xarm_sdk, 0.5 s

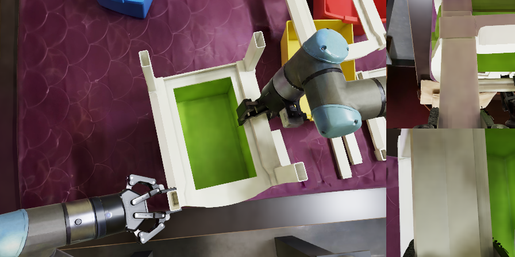R 473 -98 375, -22 35 -91, -4 93 36, 67. L 290 121 516, 10 -86 -50, 99 12 0, 39. Camera 299 76 1229, 19 -2 -98, -10 -99 0
right.set_servo_cartesian([473.1, -98.3, 374.7, 158.2, -11.2, -173.4])
right.set_gripper_position(647)
left.set_servo_cartesian([290.3, 121.1, 516.0, 179.7, 60.3, 96.3])
left.set_gripper_position(377)

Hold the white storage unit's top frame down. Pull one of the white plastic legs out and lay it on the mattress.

right.set_servo_cartesian([472.8, -98.0, 374.6, 158.2, -11.2, -173.3])
right.set_gripper_position(389)
left.set_servo_cartesian([290.3, 121.2, 532.0, 180.1, 60.1, 96.7])
left.set_gripper_position(233)
